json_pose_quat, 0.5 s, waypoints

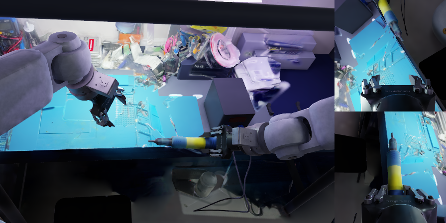R 449 -59 76, 44 42 -80, 89 -12 43, 36. L 520 182 130, 18 -40 -90, -81 47 -37, 70. Camera -4 212 864, 58 -19 -80, -12 -98 14
{"right": {"position": [0.449, -0.059, 0.076], "rotation": [0.006, 0.675, 0.665, 0.320], "gripper": 0.036}, "left": {"position": [0.520, 0.182, 0.130], "rotation": [0.017, 0.466, -0.856, 0.224], "gripper": 0.070}}

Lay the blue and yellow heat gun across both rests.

{"right": {"position": [0.446, -0.125, 0.075], "rotation": [0.005, 0.676, 0.664, 0.319], "gripper": 0.000}, "left": {"position": [0.519, 0.185, 0.129], "rotation": [0.017, 0.466, -0.855, 0.227]}}
